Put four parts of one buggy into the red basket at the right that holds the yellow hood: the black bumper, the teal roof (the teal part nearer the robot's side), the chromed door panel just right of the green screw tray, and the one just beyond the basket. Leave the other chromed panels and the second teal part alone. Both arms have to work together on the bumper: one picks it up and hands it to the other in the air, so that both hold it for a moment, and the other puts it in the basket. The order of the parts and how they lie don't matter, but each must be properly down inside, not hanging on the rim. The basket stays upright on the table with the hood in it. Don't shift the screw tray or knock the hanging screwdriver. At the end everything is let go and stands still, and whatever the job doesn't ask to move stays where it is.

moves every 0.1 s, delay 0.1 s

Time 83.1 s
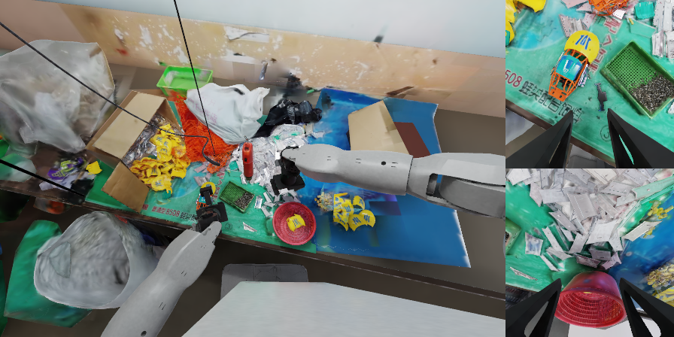C564 R529707320503598479597503524078e610603283 L456707302485588545596501529045e416638182 E500564

R496511492494501497500 L518517503501493499500e547494499
R498509491496501498500 L511512503500495499500
R498508495497500500500 L507510504500497499500
R501510497497501500500 L499510506501497500500
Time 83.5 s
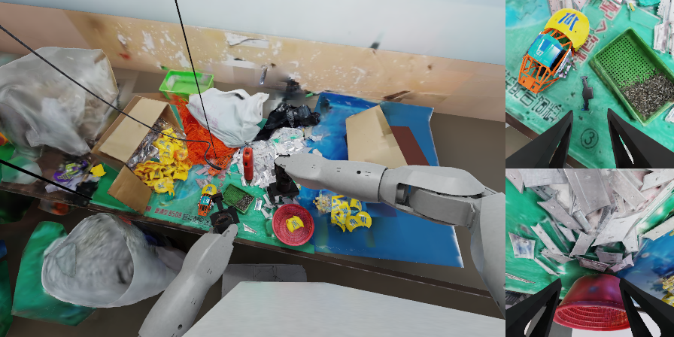C564 R527720316506595471597501524078e600612281 L463721302483588544593500537045e433643181 E500564

R501510496497501499500 L497508506e526504497
R500509495 L499507504500498500500e531504494
R498507495498500500500 L506507500
R499506496 L511509497
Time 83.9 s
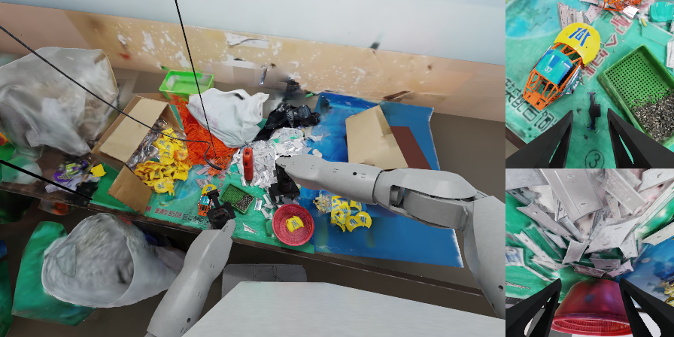C564 R529723316507595468598500521078e598614280 L458722307478586546591501541045e439644182 E500564

R501506498 L504508499e516501498
R501506497 L499506501e519501497
R500503497 L502503499
R499501498 L505501498
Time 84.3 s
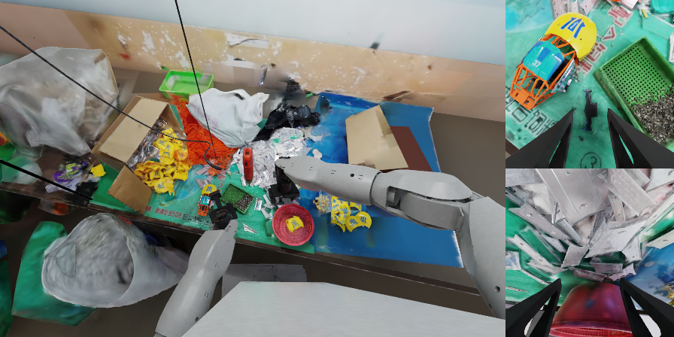C564 R529726316507594468598500522078e597615279 L460726307479587546591500541045e445645182 E500564

L503501497
L502500498
hold
hold
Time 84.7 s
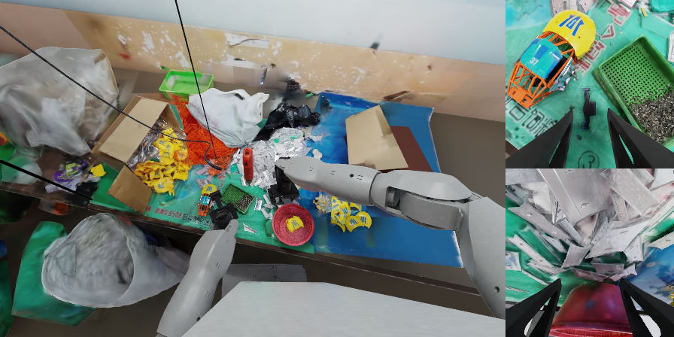C564 R529726315507594468598500522078e597615279 L461726306480587545591500541045e446645182 E500564

hold
R500501499 L501501498
R499502498 L501502498
R500505497 L500506497
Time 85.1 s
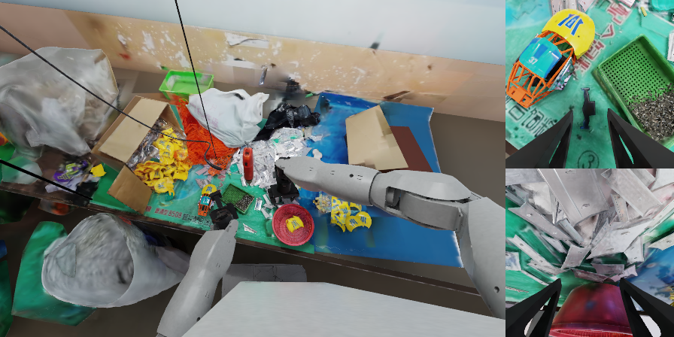C564 R528726315507594467598501522078e597615279 L461726306480587545591500541045e446645182 E500564

R499508496 L500509498e515500497
R500510496 L499509499e518500498
R500510496499499500500 L503509499
R500507497 L502506500
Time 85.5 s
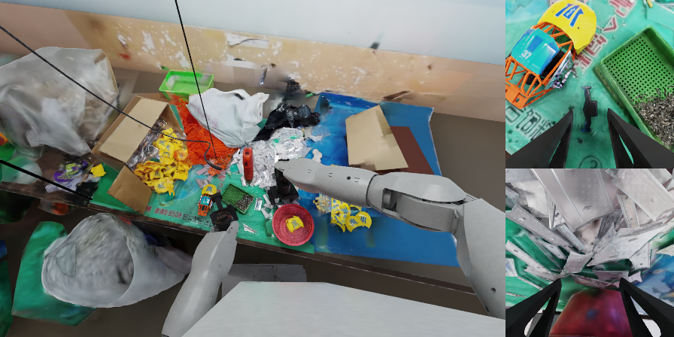C564 R528729315506594467598501522078e595617278 L461730305480587545591500541045e450645181 E500564

R500504498e496505495 L497503502
R499501499500500500495e499504495 L498501502501499501495
R500501497499501500495 L498501501501499501495e507499500
R501500498500500500490 L498501501500500500490e506499500
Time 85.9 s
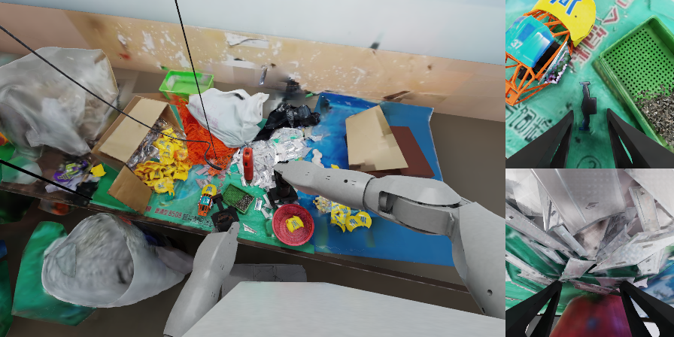C564 R528731314507594467597501523076e594618277 L462731305480587544591500541044e450645181 E500564

R501500499500500499490 L501501500500500499490
R500500498500500500490 L500500501500499499490
R500499499500500500490 L500500500500500499490
R500499499500501500490 L501500501500500499490
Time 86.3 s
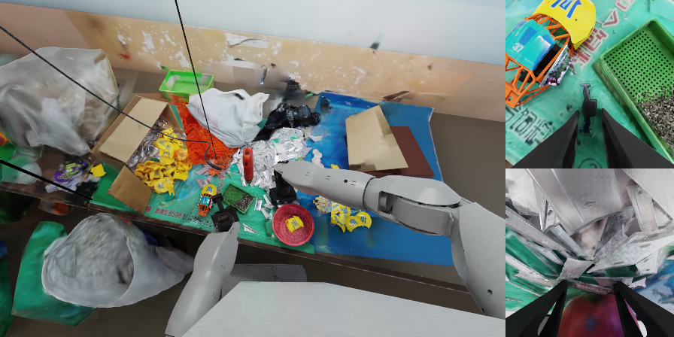C564 R528731314507594467597500523061e594618277 L461731305479587545591501540029e452645181 E500564

R500499499500501500490 L501500500500500499490
R501500499500500500490 L501500500500500499490
R501500499500500500490 L501500500500500499491
R501500499500500500495 L500500501500500500495
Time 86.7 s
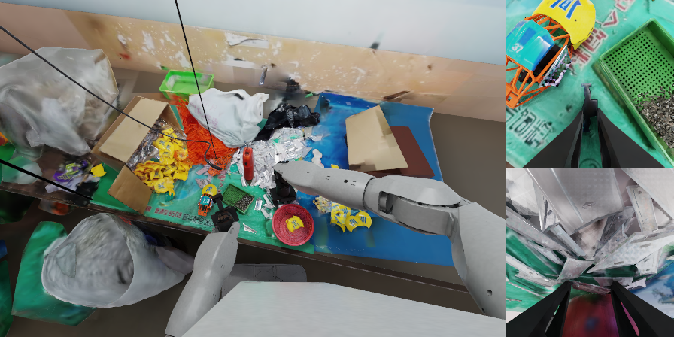C564 R528731314507594467597500523052e594618277 L461731305479587546592500540019e452645181 E500564

R500499499500500500495 L501500501500500500495
R500496500500501500495 L500497499500500500495
R500493501500501500505 L500494497500499500505
R500481505 L502482493
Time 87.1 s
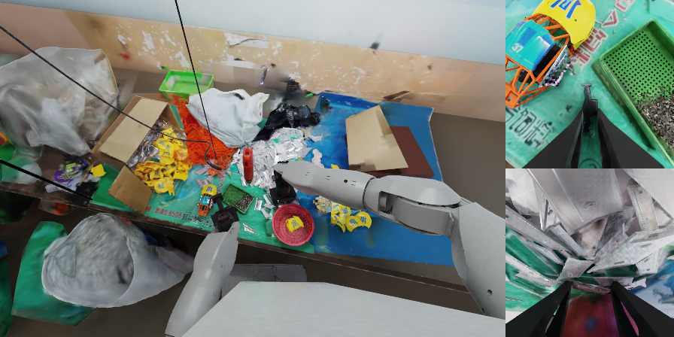C564 R528731314507594467597500523052e594618277 L461731305480587546592500540019e452645181 E500564

R499469509 L505472489
R501456512503502500500 L509461487502502498500e511482475
R504448515508503502500 L510455486502505497500e508471474
R505462508503503499500 L506469489501503499500
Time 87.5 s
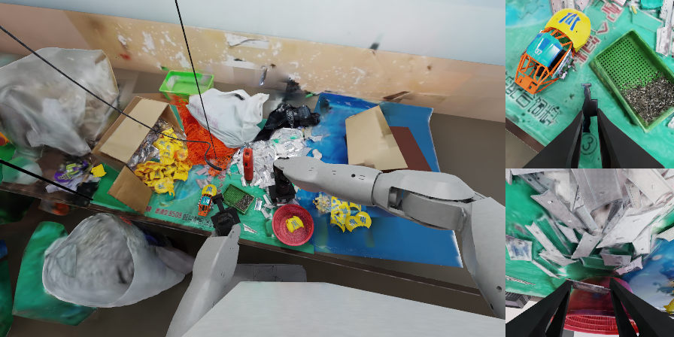C564 R526723314505594467597502523052e598615279 L463723302481586546592499539019e453644175 E500564

R508467493504505498500 L514472494503506498500
R508466480508508499500 L522468497505510497500
R505471470507506501500 L524470498505509497500
R512485479504505500500 L517483500504506499500
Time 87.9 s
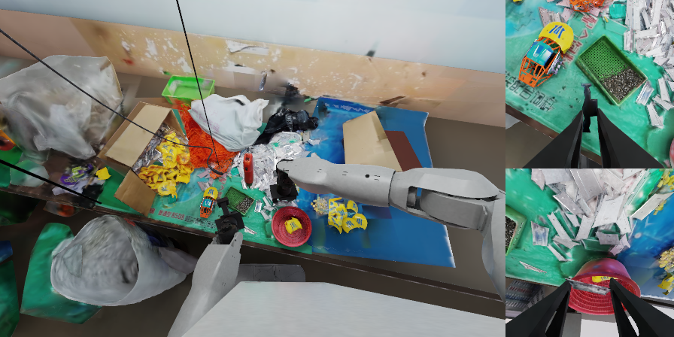C564 R526717311502598478599501515052e607610279 L471718299491585552596493529019e452642170 E500564

R513494487503504499500 L513494499502505499500
R507493490503503500500 L511494500502504499500
R504493491503502501500 L507495500502502500500e502498497
R504495493 L506495501502502500500e503498498
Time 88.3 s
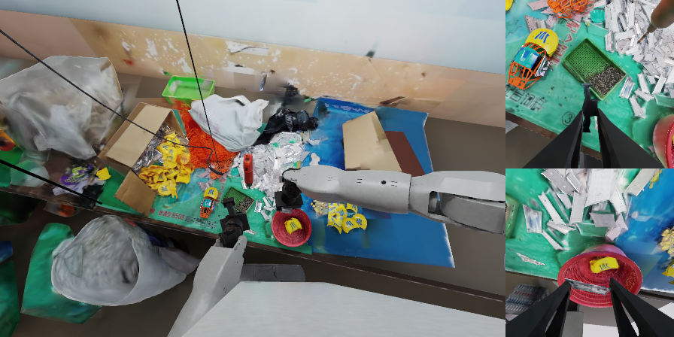C564 R530715305501598482600501510052e615607276 L477716298495584555597491522019e450641168 E500564

R505497493502501500500 L507496501
R505498493 L508496501501502499500
R504498491502502500500 L508496501
R504498491 L507495501502502500500
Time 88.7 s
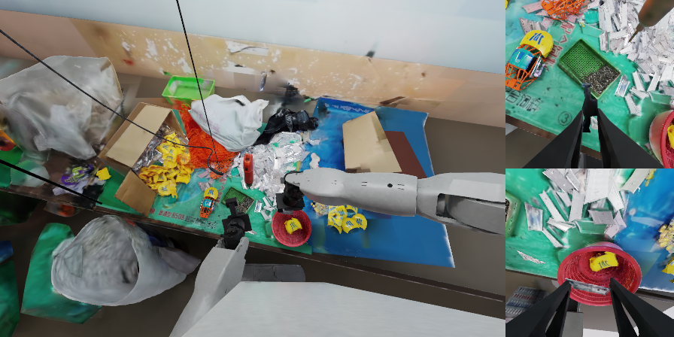C564 R530713303500599485600501508052e617607275 L480715298498583556598490519019e450641168 E500564

R504499493 L504496502
R503499497 L501497501
R502499499 L498498502
R502498499 L498498502
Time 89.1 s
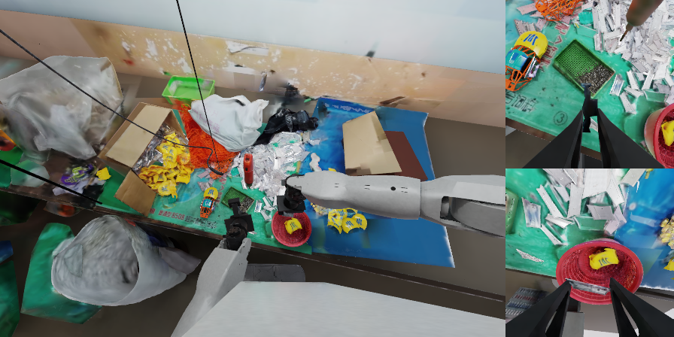C564 R531713301500599486600501508052e619607274 L482715298499582557598490518019e450641168 E500564

R502498499 L498498502
L498498501
L498498502
L499498501
L499498501
L498498501
L498498501
L499498501
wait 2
R501502495 L500499501501502499500
R502504490 L501498501502504498500
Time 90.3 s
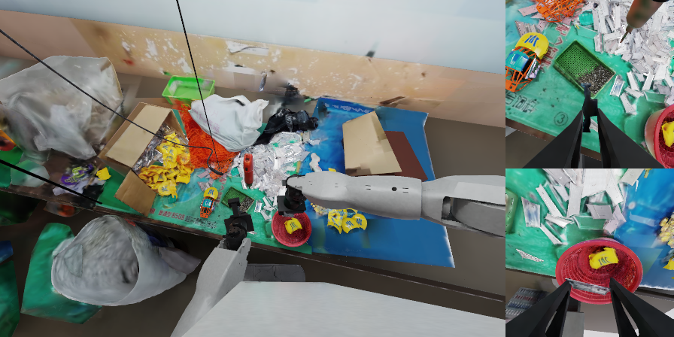C564 R531713301500599486600501507052e619607273 L482714299499582557598489517019e449641168 E500564

R505513480 L501499500504508498500
R507521472 L503498500506511497500
R506516478e505520472 L500500498504508498500
R505519480e503525467 L498500499504509499500
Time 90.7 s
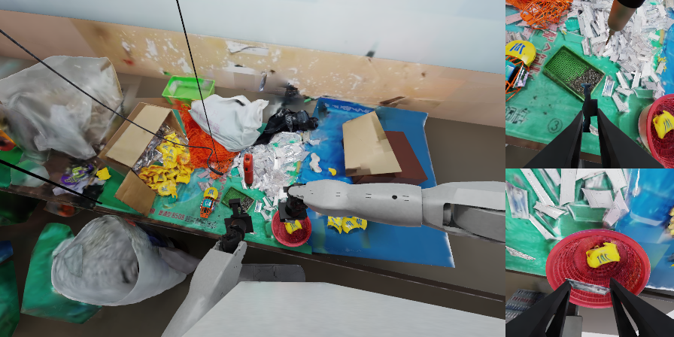C564 R533718296500599487600501507051e620608271 L484713299509578562598484507019e443640168 E500564

R505527479e500526466 L503499499505513497500
R505525477 L504499498504511497500
R505525482 L496500500505511498500
R501524489 L502498502508514496500
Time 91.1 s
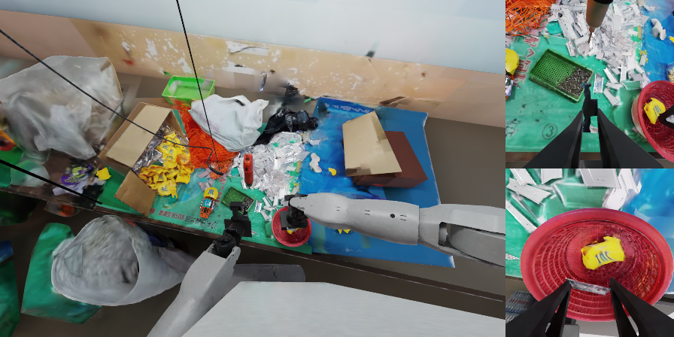C564 R535726289500599487600500507051e621617260 L487713297523574564597479490019e432638168 E500564

R500517498e493513486 L501498502509516496500
R497510500e494512486 L499500500508516497500
R497505497500501500514 L502499500507517497500
R498504492499500500512 L502498501508516497500
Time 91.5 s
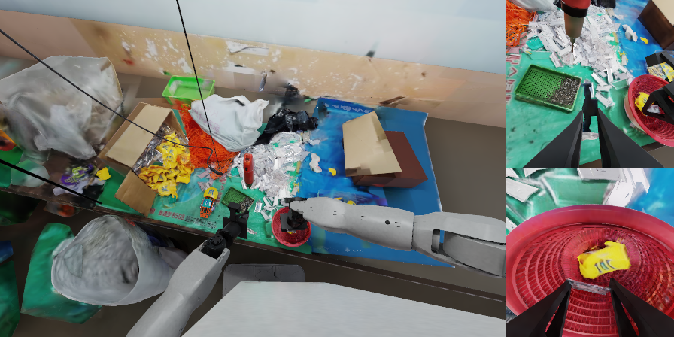C564 R535732288499599487600501506053e619621256 L488712298543562565590475465019e419636173 E500564

R499501497499500500508 L501498502508516496500
L501499501508516496500
R500495501 L501499502508516496500
R499490501 L502498503508516496500
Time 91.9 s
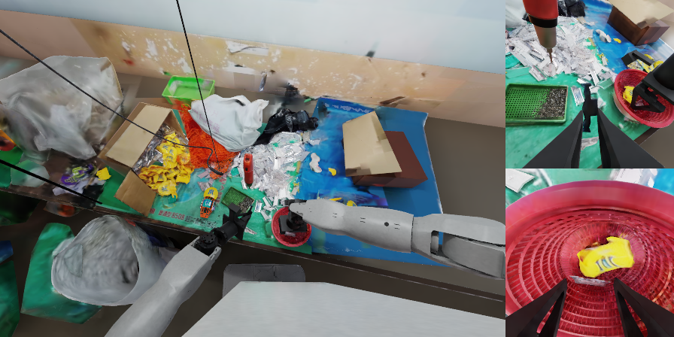C564 R535733286500599486600501506062e619621255 L491711298562551560577474442019e410634180 E500564

R500478502 L502499503508516496500
R498468501500500501500 L502499503509516496500
R497464508502500505495 L502499503508515496500
R494461519503501507495 L502499503508515496500
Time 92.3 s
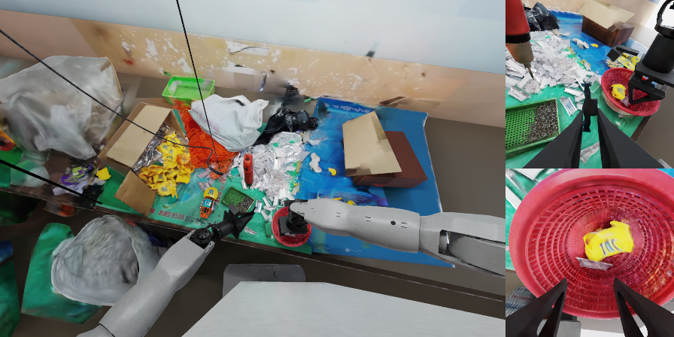C564 R534727284499599484600502507062e621619256 L493710298577540550561477424019e406634187 E500564

R497476511502501505490e511492498 L500499505505509498500
R492480511502502508490e509494496 L501499505505509498500
R484477513502502513490 L503498501507513496500
R482474515502502516490 L506499499508517495500
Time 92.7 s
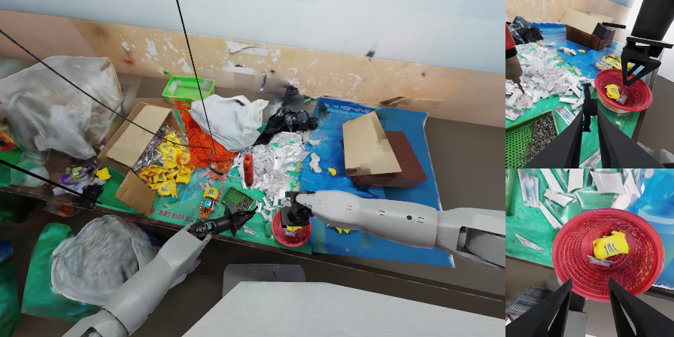C564 R530715290487599489599514505047e627614257 L495709298588530537543482411019e405635196 E500564

R483473519502503516490 L503499505508515495500
R482475517503503516494 L504497507508515495500e511507525
R478477513503502516500 L507496506508515495500
R476482507502502514500 L509497504507513495500
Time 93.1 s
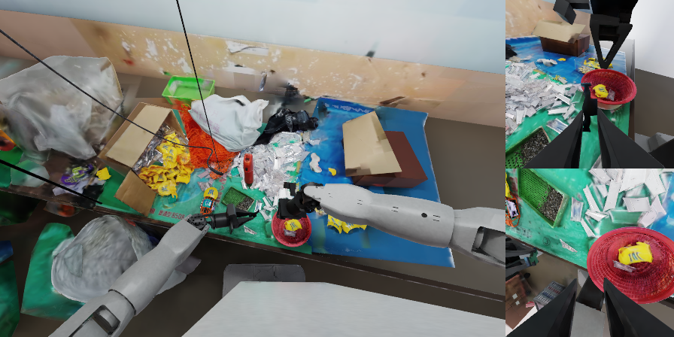C564 R522704297463593493593537502035e631612255 L495709297596521517519491402019e407636205 E500564

R477488502502502512500e498509487 L507497504506510496500
R479491500502502510500e497512485 L504498504505508497500
R488498494499501506500 L503498503502504498500
R490499494499500505500 L502499503501501499500
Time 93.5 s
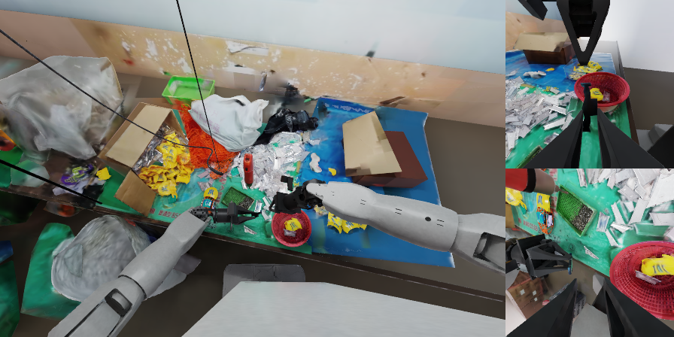C564 R515699300449586499586551500035e631614252 L497709297599515504504498400019e410638212 E500564

R487495499501500505500 L502499501501501499500
R487495499501500505500 L503499500501502499500
R489496499501501505500e495508491 L503499500
R491496500500501504500e495509490 L503498501500501499500
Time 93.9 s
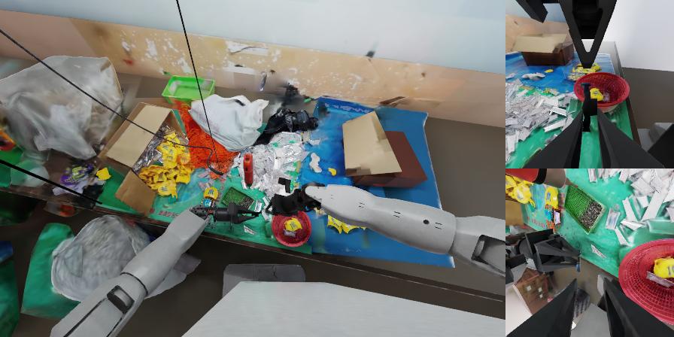C564 R511698299444583499583556500035e630615250 L497709297599514502502499400019e411638213 E500564

R492498496 L502498502
R491498496500499503500 L502498501
R490497499501500504500 L502498500
R492497500500500503500 L502499500
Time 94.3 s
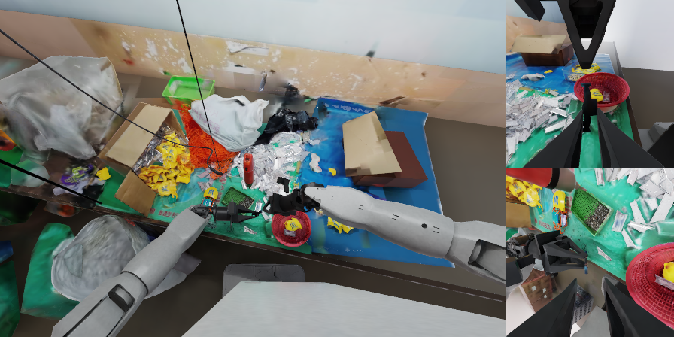C564 R508697299440580500580560500035e629617248 L497709298599514501501500400019e411639214 E500564

R495498499 L502499500
R496498500 L503498500
R498498500e498503496 L502498500
R498498501e498502496 L502499500
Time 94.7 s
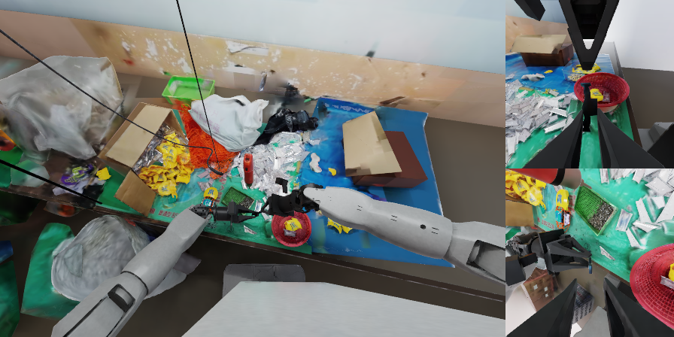C564 R507697299439579500579561500035e629618248 L497709298599514501501500400019e411639214 E500564

R498500498 L502499500
R498500499 L502499500
L503498500
R498499500 L502498500
R498499500 L502499500
R498499499 L502499500
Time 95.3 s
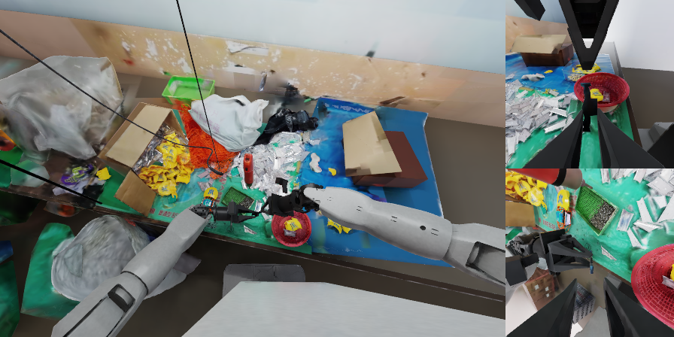C564 R506696299438579500579562500035e629619247 L497709298599514501501500400019e411639214 E500564

L503498500
L503498500
L502499500
L502499500
R499501500 L502498500
R497504500 L503498500
R494508500 L502499500
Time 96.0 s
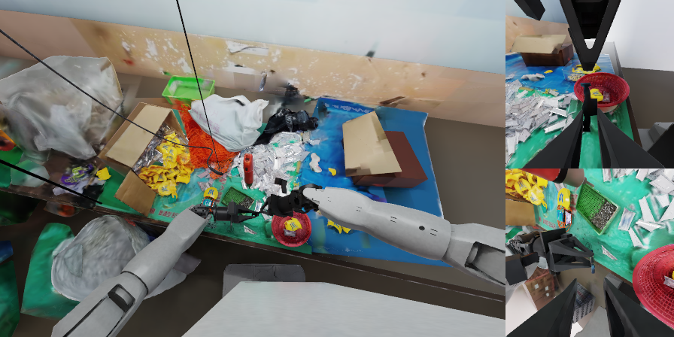C564 R506697298438578500578562500035e628619247 L497709298599514501501500400019e411639214 E500564

R493510501 L502499500
R493508501 L502498500
R494507501e493507496 L502499500
R496506500e494506495 L502499500
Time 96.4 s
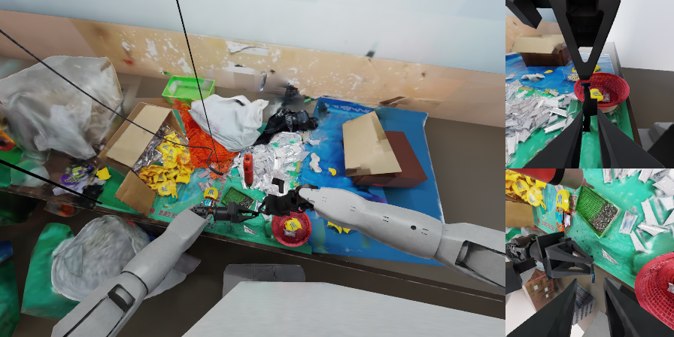C564 R503700299438579500579562500035e625621247 L497709298599514501501500400019e411639214 E500564

R495508496 L503498500
R496506499 L503498500
R497503501 L502498500
R498502502 L502499500
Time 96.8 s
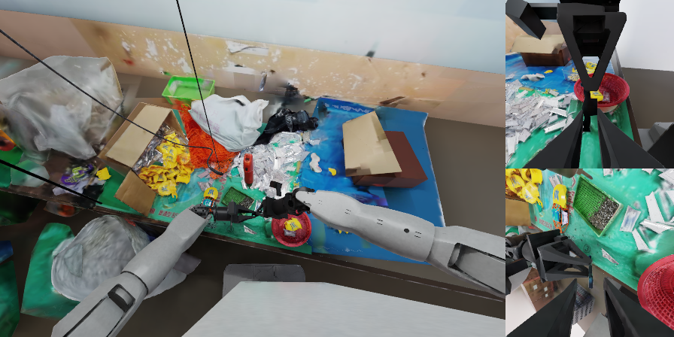C564 R502703298438579499579562500035e623623246 L497709298599514501501500400019e411639214 E500564

R497502502 L502499500
R498501502501501500495 L502499500
R499499501501501501495 L502499500
R500499501500500501490 L503498499
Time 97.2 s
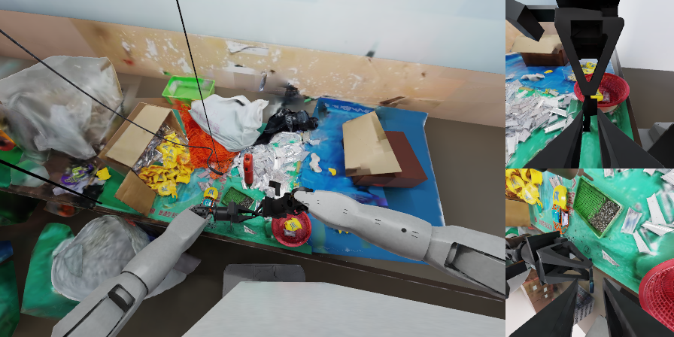C564 R501704298438579500579562500033e622624246 L497709298599514501501500400019e411639214 E500564

R501500501500500500490 L502498500
R501499502500501500490 L502499500
R501499502500501500490
R501499501500500500491 L502499500
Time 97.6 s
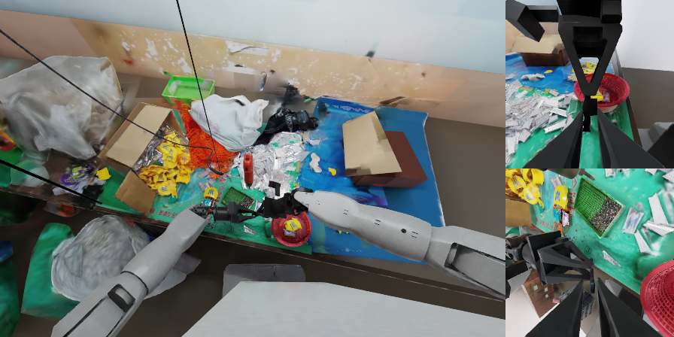C564 R501704298438578500578562500016e622624246 L497709298599514501501500400019e411639214 E500564

R501499501500500500494 L503498500
R500498501500500500495 L503498499
R500498501500500500495 L502499499
R501498502
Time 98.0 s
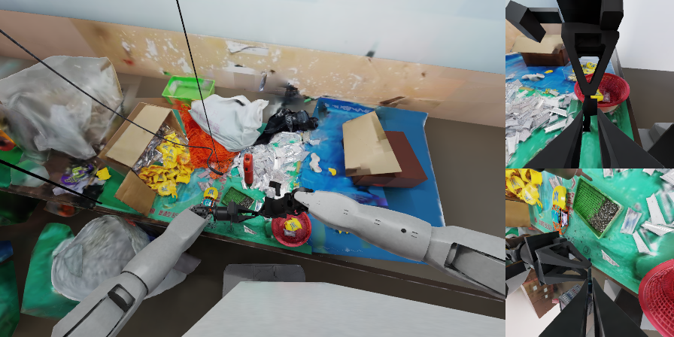C564 R501704298438579500579562500005e622624246 L497709298599514501502500400018e411639214 E500564

R501499502 L502499500
R500499501500501500505 L503499499
L502499499
L502499499
L502499499
L502499499
L502499500
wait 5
L500499499500501500516
L500499499500501500516
L500499500500500500510
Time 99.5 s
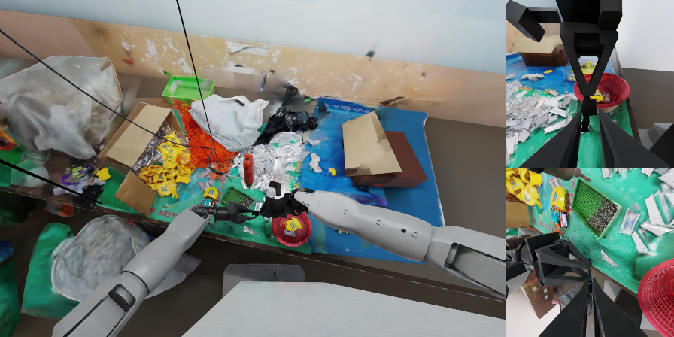C564 R501704299438579500579562500005e622624246 L498709297599514501501499400027e412639214 E500564

L499499502
L497499502
L497499502
L497499502
L498499502
L492498501
L486497500
R503496500500500498500 L474497501499498501531
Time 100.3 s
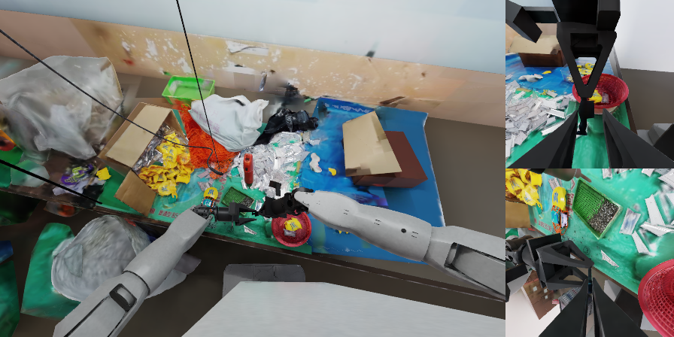C564 R501704299438579500579562500005e622624246 L499709297599513500501499400032e412639214 E500564

R506493500500500496500 L462497502498496502531
R505494500 L470499502499497502518
R513493499501500494500 L471501502497493504500
R524494498502500489500 L469501505494488505500
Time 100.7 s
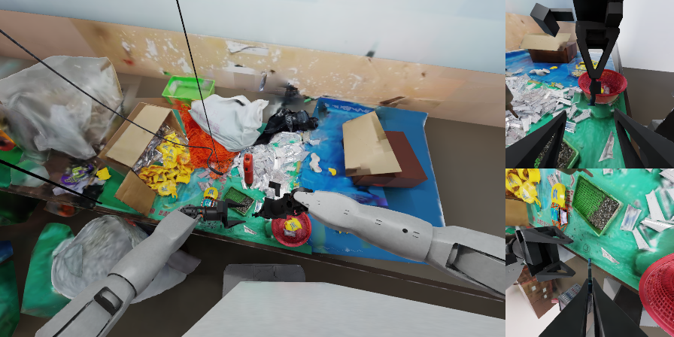C564 R502703297441581499581559500005e623623246 L486708299599516505506498400062e405636212 E500564

R517493499502500492500 L479502498495493503500
R522498498501500491500 L475504499494492504500
R532503493501501486500 L471504505493487505500
R522501494501500490500e508495495 L478500506495490504500
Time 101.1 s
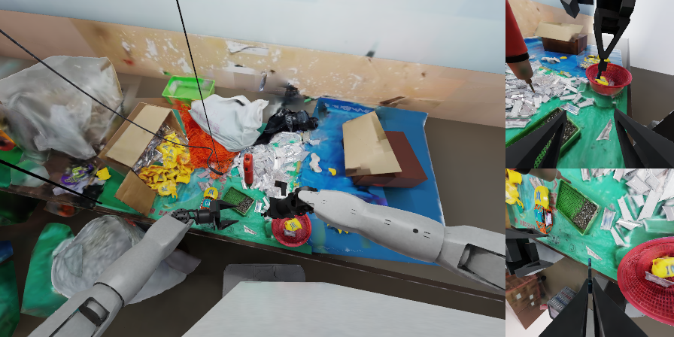C564 R511702297454589502589546500005e626621246 L478709300596521517520490403062e401633207 E500564

R525507494501500489500 L476503500494491505500
R529512490501501486500 L472502505493488505500
R522510493501501490500 L478501501495491503500
R519515492501500490500 L475503500495491504500e493492485
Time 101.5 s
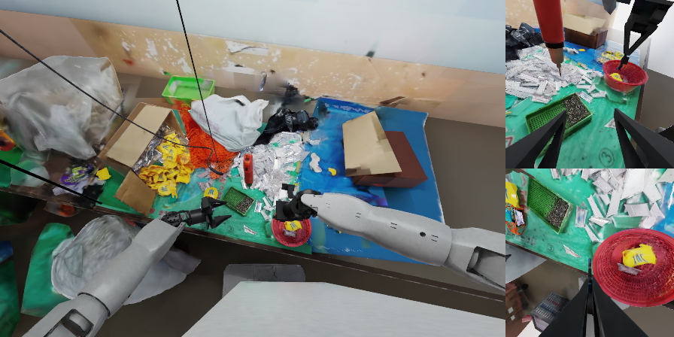C564 R520704296468595503595532500005e628620245 L470709303591528530535485408062e396630202 E500564

R524523493502500485500e497498508 L471503505493487506500
R515517494501500489500e498496511 L479502502494490504500
R511519500501500491500 L479503499494491504500
R510522507503501490500 L471503504493487505500
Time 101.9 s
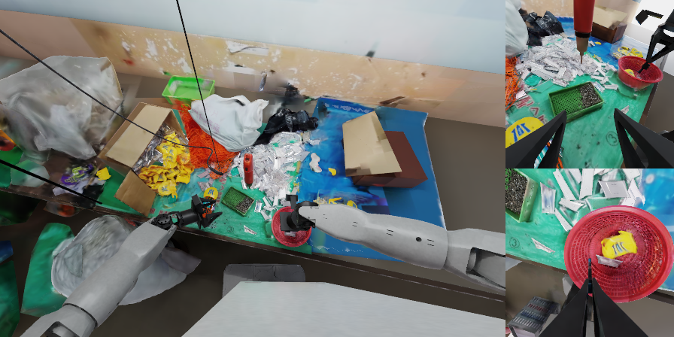C564 R529714288484599503599516501005e628619246 L458711306583537541551480416062e393627197 E500564

R508526503502500491500 L466503504492484506500
R504524498500500495500e490502510 L463504504491484507500
R502516497e494497512 L464504504491485507500
R501508503 L466503504491485506500
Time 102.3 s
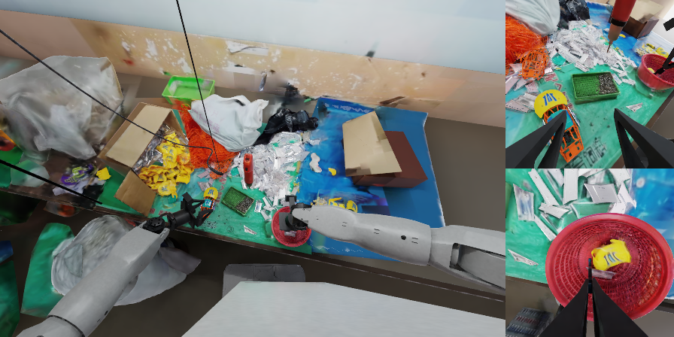C564 R531723288494600504600506501005e624621248 L446713308569549553569476432062e390624192 E500564

R500499510502501500517 L466502505491484506500
R499498508501501500517 L466502505492485506500
R500499502501500500512e500494508 L467503505492485506500
Re501493509 L467503505491484506500e505501492
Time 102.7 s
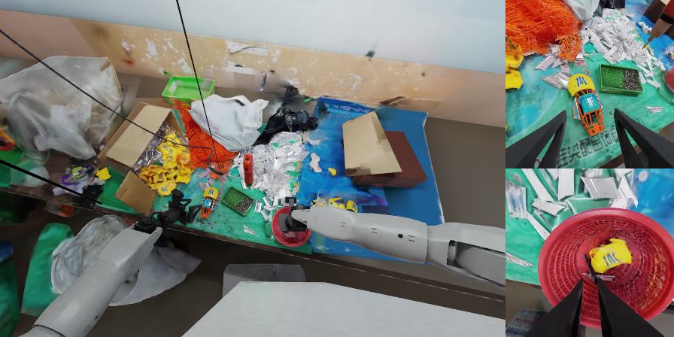C564 R531725289494600505600506500020e624621250 L431715311551562560585476453062e388622189 E500564

R500492505 L467503505492484505500e507504492
R500488504 L470503506492484505500
R494484505502501499527 L471505505491485505500
R488481509504502499527 L472505505492485505500
